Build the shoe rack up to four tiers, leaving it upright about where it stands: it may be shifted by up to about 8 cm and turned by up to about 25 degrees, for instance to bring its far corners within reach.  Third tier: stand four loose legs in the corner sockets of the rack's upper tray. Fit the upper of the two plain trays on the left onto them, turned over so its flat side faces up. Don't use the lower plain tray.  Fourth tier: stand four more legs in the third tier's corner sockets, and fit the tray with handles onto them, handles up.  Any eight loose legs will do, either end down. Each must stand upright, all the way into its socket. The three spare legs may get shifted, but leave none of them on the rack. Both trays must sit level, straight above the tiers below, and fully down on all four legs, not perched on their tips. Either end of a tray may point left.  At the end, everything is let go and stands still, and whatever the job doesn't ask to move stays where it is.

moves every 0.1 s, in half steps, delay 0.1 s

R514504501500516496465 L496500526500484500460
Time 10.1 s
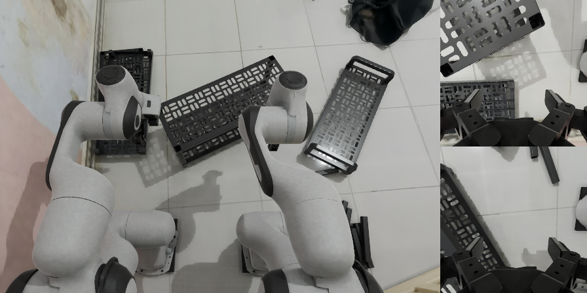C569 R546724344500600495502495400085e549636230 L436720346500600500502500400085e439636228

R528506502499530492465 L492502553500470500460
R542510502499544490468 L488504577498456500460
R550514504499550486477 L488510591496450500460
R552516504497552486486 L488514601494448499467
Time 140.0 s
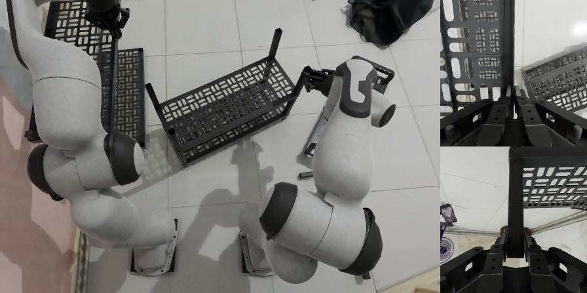C569 R579704401458550575413499451021e549628261 L422665402500600499599500510004e435633290

R500512494
R500512494
R500512494
R500512494
R500512494
R500512494
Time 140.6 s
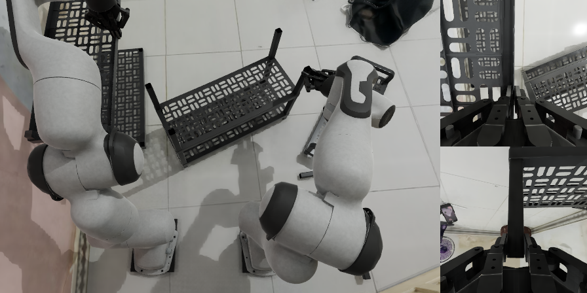C569 R579704401458550576412499452021e549628261 L422665402500600499599500510004e435633290

R498512494
R500506496
R500500500
R500500500500500500534
R500500500500500500534
R500500500500500500533
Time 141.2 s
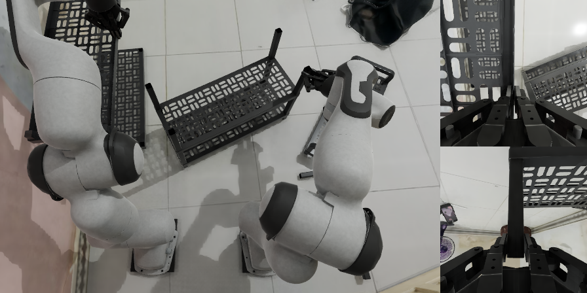C569 R580705400458550576412500452029e549628261 L422665402500600499599500510004e435633290

R498496500500500500525
R498494500500500502518
R498492500500500502509
R498492500
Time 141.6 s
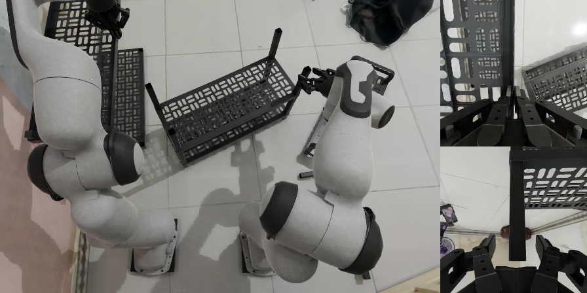C569 R580705400458550576412500452055e549628261 L422665402500600499599500510004e435633290

R498492500
R498492500
R498492500
R498492500
R498492500
R498494500
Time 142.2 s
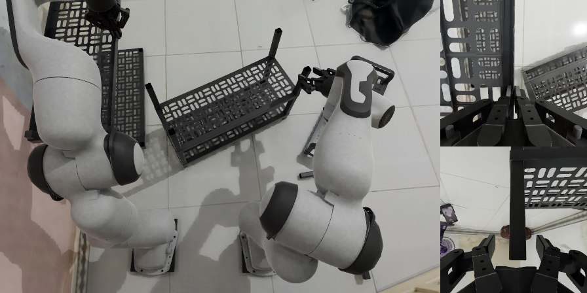C569 R580705401458550576412500452055e549628261 L422665402500600499599500510004e435633290

R498496500
R514470471 L523470490511492493496
R529442441 L545438482523482486496
R523418420500496502500 L566410472532474477496
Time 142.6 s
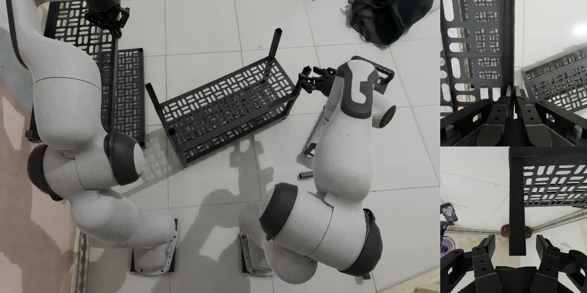C569 R580702399457549576412498452055e548628258 L423663403502600502599498512004e436632287

R507404411500494504500 L579394459538470473496
R463404415499488510500 L582392451540470471496
R423410424497482514500 L582398449538468471496
R402418430496478518500 L584408449538468469496
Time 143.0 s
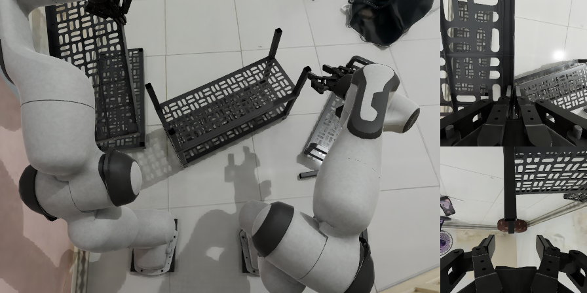C569 R579685389451545574415495447055e543630248 L433645400512597523596483523004e437629275

R396422434496476520500 L584418453538468469496
R396424436494476523500 L585426455538470469496
R399422438494476523500 L585430455536470469496
R411430445492478521500 L577442457532472471496
